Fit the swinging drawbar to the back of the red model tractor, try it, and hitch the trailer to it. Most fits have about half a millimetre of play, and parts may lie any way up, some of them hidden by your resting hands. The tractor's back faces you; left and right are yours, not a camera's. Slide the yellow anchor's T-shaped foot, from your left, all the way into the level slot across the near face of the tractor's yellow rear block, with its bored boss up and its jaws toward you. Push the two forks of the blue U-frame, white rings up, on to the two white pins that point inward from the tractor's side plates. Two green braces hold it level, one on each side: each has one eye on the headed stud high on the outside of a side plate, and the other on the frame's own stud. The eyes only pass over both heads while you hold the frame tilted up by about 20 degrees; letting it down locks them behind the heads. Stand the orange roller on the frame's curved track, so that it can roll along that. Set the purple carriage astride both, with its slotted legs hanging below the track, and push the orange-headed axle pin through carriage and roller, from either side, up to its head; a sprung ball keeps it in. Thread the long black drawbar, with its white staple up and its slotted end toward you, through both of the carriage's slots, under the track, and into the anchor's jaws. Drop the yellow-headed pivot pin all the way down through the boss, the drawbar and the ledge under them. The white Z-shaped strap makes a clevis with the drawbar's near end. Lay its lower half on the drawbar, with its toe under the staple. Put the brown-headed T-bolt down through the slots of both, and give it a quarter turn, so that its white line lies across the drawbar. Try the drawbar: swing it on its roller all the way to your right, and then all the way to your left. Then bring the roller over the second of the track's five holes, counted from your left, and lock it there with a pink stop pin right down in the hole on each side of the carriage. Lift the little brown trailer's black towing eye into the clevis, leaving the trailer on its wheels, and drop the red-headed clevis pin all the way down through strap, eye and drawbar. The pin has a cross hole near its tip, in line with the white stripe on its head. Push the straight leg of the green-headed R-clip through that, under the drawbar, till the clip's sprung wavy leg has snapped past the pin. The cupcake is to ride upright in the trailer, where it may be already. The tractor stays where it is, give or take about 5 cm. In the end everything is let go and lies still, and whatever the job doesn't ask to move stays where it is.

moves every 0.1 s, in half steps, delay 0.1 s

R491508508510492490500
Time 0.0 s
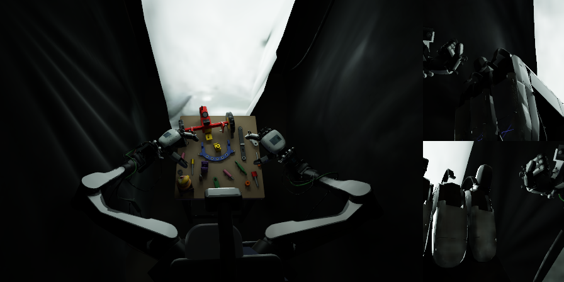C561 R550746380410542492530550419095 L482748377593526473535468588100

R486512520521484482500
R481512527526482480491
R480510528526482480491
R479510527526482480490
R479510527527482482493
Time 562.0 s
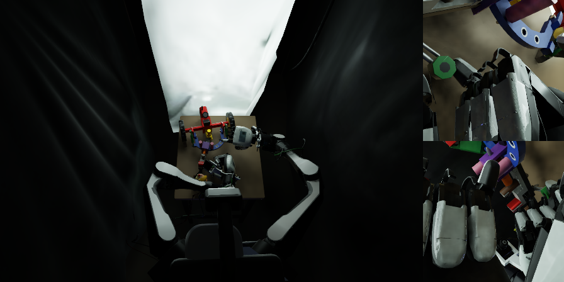C561 R527775402444578473583553482065 L505788375456587524549500587018

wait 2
L501500504
L501500507
L500502506
L500502500
L499502499
hold
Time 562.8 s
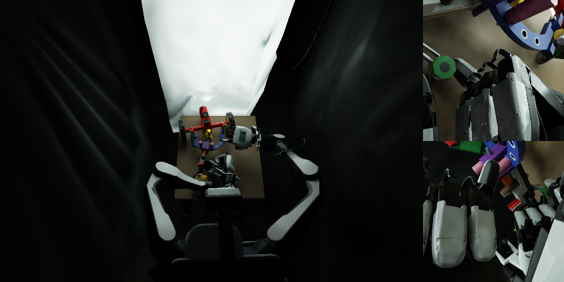C561 R527775402444578473583553482065 L505788376456586524549500587018

hold
hold
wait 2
L496500499
L493500499500504500490
L487500498
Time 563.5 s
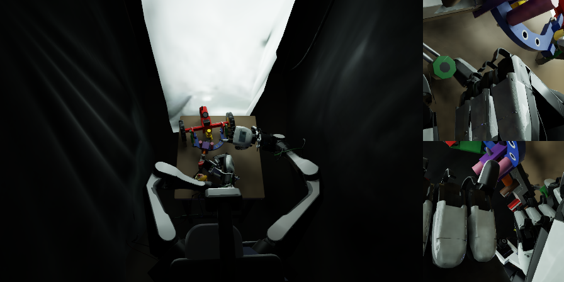C561 R527775402444578473583553482065 L504788375457587525550500587018

L484502498
L484500498499502501490
L483500497
L482500498
L479502498
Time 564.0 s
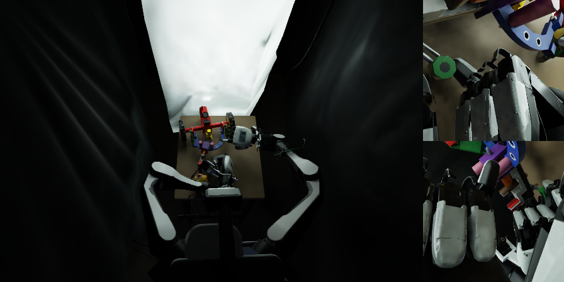C561 R527775402444578473583553482065 L503788375458587526553500585018

L476502498
L473502495
L475504497500494503490
L476504498500494503490
L477504497499494504490
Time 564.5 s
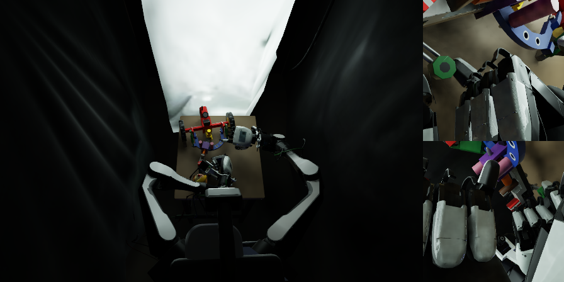C561 R527775402444578473583553482065 L502788375460587527554499584018

L479504498499494504490
L479504498499494504490
L479504498499494504490
L479504498499494504490
L482504498499494504490
L484504498500494503490
L487502498
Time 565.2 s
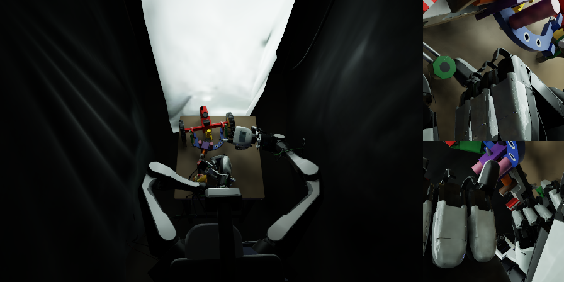C561 R527775402444578473583553482065 L500788374457587526551500586018

L493502499
L510500502
L528498503500510494490
L525496503501508496490
L521496502501506496490
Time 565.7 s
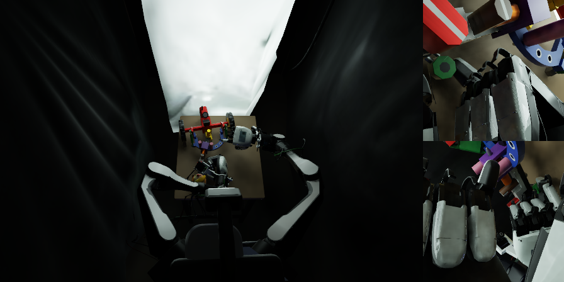C561 R527775402444578473583553482065 L497789374454586524549502587018

L516498502
L510498504
L507498504
L506498503
L506498503
L503498503
L503498503
L503498503
L503498503
L503498503
hold
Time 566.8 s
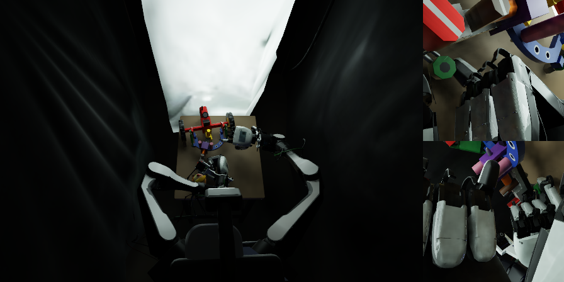C561 R527775402444578473583553482065 L498789374456586525550501587018

hold
L492500497
L487502496
L489502494
L492502494
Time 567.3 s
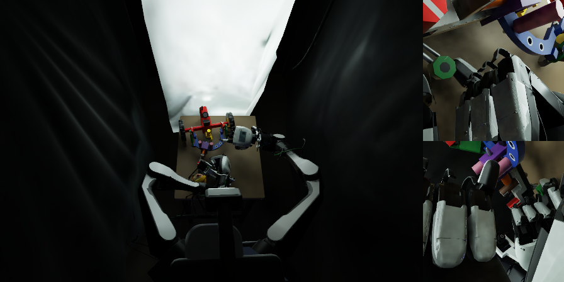C561 R527775402444578473583553482065 L500788375457587526551500586018

L493502496
L497502497
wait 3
L506500500500498500490
L507498501500494500490
L510498502500492500490
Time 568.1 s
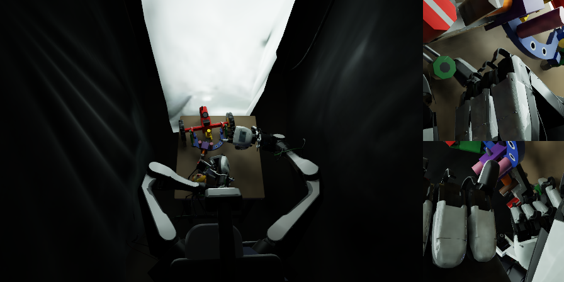C561 R527775402444578473583553482065 L498789375455586524549501587018

L516498502500492500490
L518498502501494499490
L518498502501494499490
L514498500
L510498502
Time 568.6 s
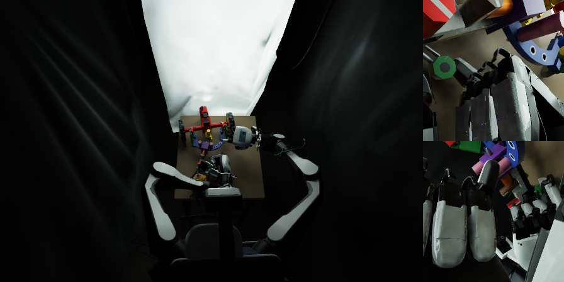C561 R527775402444578473583553482065 L500788375454586521543501590018

L507498501
L504500501
L504500501
L504500501
L504498501
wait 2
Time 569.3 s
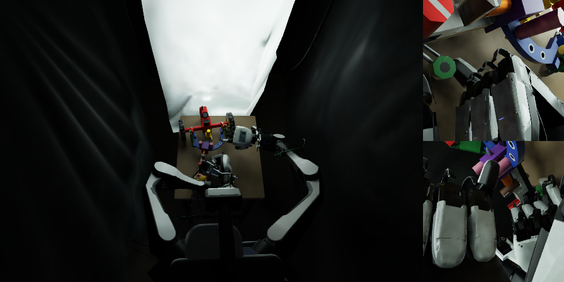C561 R527775402444578473583553482065 L501788375454586521543500590018

hold
hold
L500500500500500500518
L500500500500500500518
L500500500500500500515
L499502499500500500509
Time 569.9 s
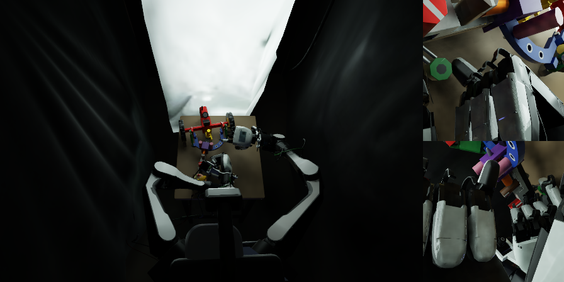C561 R527775402444578473583553482065 L501788375454586522543500590024

L499502499499500501507
L499502499499500501505
L499502499500500500505
hold
hold
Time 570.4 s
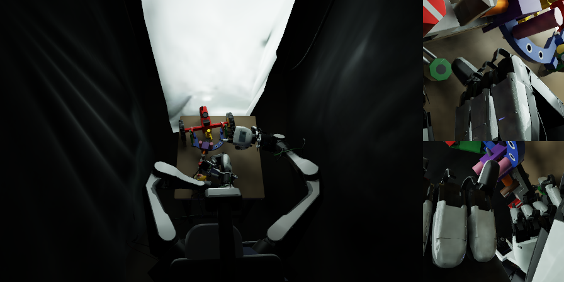C561 R527775402444578473583553482065 L501788375454586522544500590027

hold
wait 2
L514478492
L527454485499502501500
L527428488
L520414495
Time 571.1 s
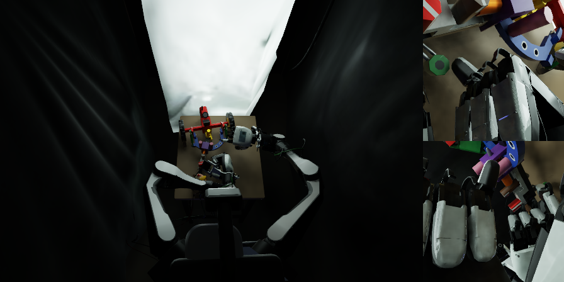C561 R527775402444578473583553482065 L504782373453586521544502590027

L499402501
L484392507
L473390512501500499505
L466396514501500499505
L447430518503500497510
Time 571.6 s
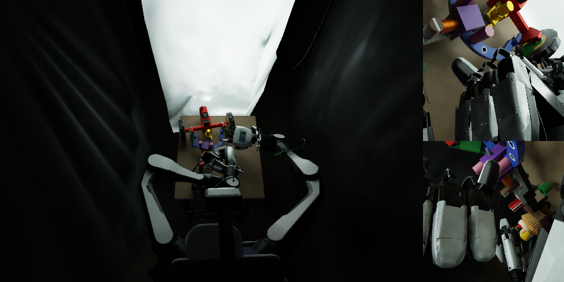C561 R527775402444578473583553482065 L502759373454586521547503588028

L435458522503500497510
L438482519500498500508
L445496515500496500510
L455504514501496499509
L463508511501498499507
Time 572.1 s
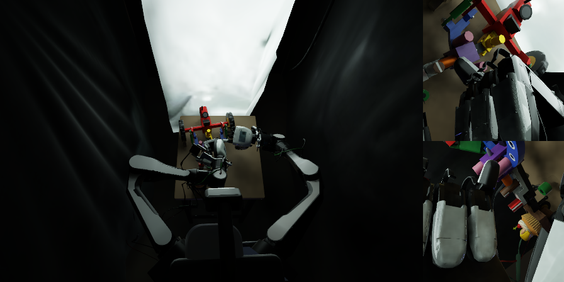C561 R527775402444578473583553482065 L491753377455586523547501588036

L467508507500498500506
L472506505500498500505
L479504504
L482506504
L483506505
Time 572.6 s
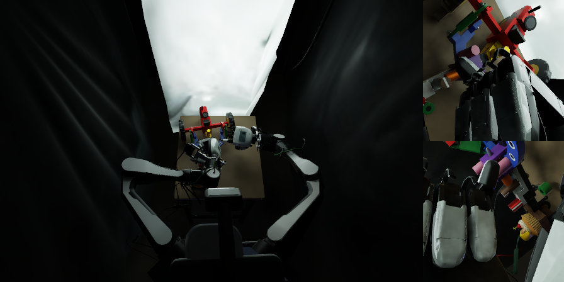C561 R527775402444578473583553482065 L485755378455586522546501589037

L482506504500498500500
L484504504
L490502501
hold
hold
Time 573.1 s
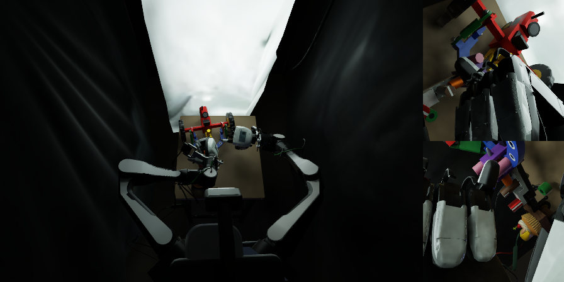C561 R527775402444578473583553482065 L483756379454586522545501589037

hold
hold
hold
hold
hold
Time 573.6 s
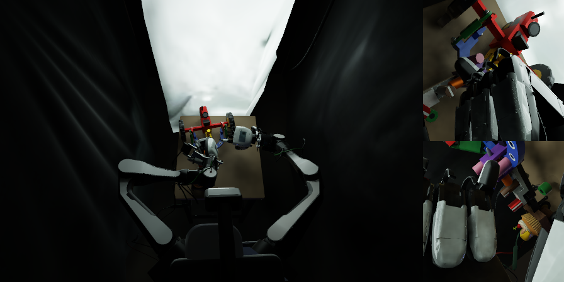C561 R527775402444578473583553482065 L483756379454586522545501589037

hold
hold
hold
hold
hold
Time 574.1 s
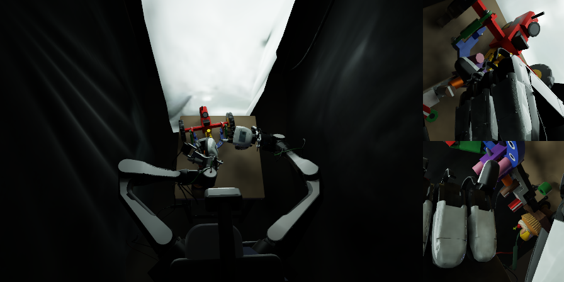C561 R527775402444578473583553482065 L483756379454586522545501589038

hold
hold
hold
hold
hold
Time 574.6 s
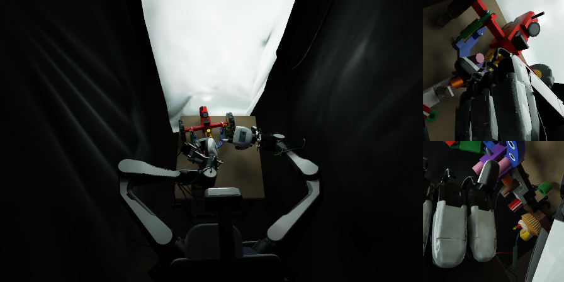C561 R527775402444578473583553482065 L483756379454586522545501589038

done
